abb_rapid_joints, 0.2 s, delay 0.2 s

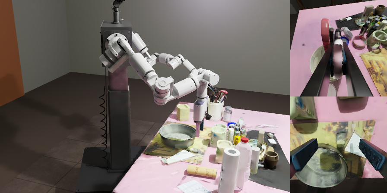R joints -47 47 58 -87 55 106 47, 433 -457 124, 0 0 -100, -44 -90 -1, 78. L joints -126 -101 157 -70 1 49 -38, 615 -38 198, 63 -50 -60, -62 -78 0, 9. Torso joints 154. Base. Camera 39 -2029 905, 6 94 -34, 100 -6 0
T_ROB_R: MoveAbsJ [-47.1,46.7,58.2,-86.8,55.2,106.3,47.4], vmax, fine, tool0;
T_ROB_R: g_MoveTo 77.7;
T_ROB_L: MoveAbsJ [-126.5,-101.3,156.7,-70.2,0.7,49.4,-37.9], vmax, fine, tool0;
T_ROB_L: g_MoveTo 8.5;
Set_torso [154.3];
Set_base [0.0,0.0,0.0];

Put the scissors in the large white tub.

T_ROB_R: MoveAbsJ [-57.3,49.5,60.3,-82.0,48.4,96.5,37.1], vmax, fine, tool0;
T_ROB_L: g_MoveTo 0.0;
